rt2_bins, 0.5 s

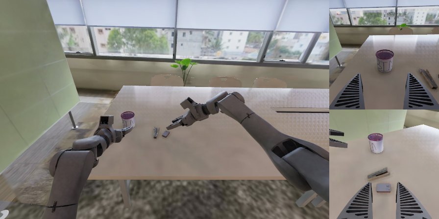R 546 -33 95, 37 64 -67, 87 -49 1, 67. L 487 260 114, 91 0 -42, 0 -100 0, 119. Base. Camera -107 27 583, 86 -2 -50, -1 -100 2

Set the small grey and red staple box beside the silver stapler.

0 123 122 132 130 127 128 111 128 128 128 128 128 128 2 128 128 128
